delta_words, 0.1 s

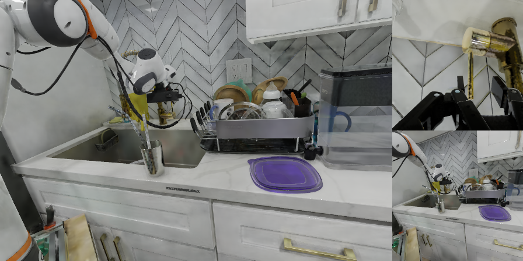R -166 177 1036, 5 68 73, -100 -1 8, 41. Camera 557, -4 33 94, 99 11 0

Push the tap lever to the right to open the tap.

R right 7 down 10 away 21 tipaway 1 cw 1 close 1
